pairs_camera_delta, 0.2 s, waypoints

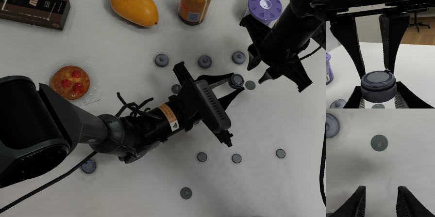R 186 -72 722, -14 39 91, 59 77 -24, 26. L 129 -44 698, 83 -44 34, 52 82 -22, 25. Camera 708, 10 -38 -92

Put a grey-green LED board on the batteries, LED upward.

R: position x=+7 y=+2 z=+42 rotation rx=+0.0 ry=+2.1 rz=-0.5 grip=-1 | L: position x=+0 y=+0 z=+0 grip=-20
